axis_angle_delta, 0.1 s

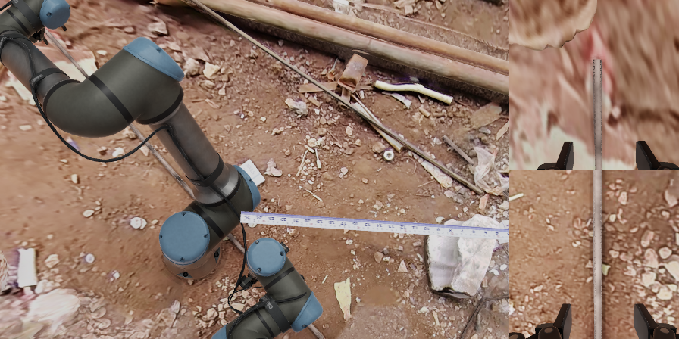R 120 128 93, 0 0 -100, -99 -15 0, 57. L -4 974 93, 0 0 -100, 99 15 0, 57. Camera 9 -2 1608, 15 23 -96, 84 -55 0

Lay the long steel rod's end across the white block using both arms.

right position: -0.1 0.0 -0.2; rotation: -0.21 -0.72 0.66 0.1; gripper: 5.7
left position: -0.1 0.1 -0.1; rotation: -0.29 -0.20 0.94 0.2; gripper: 5.7
